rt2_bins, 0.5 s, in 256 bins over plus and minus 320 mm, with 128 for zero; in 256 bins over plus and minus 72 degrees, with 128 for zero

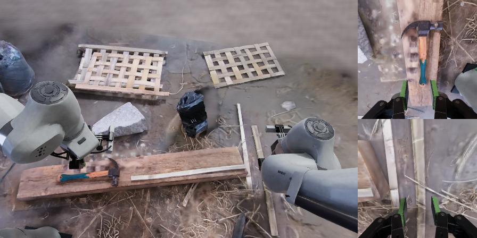R 385 -338 79, 0 2 -100, 19 -98 -2, 45. L 285 297 198, -9 12 -99, -96 -26 6, 39. Camera 83 -51 950, 46 8 -88, 16 -99 0

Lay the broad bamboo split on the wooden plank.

0 128 128 112 127 129 128 124 128 128 128 128 128 128 140
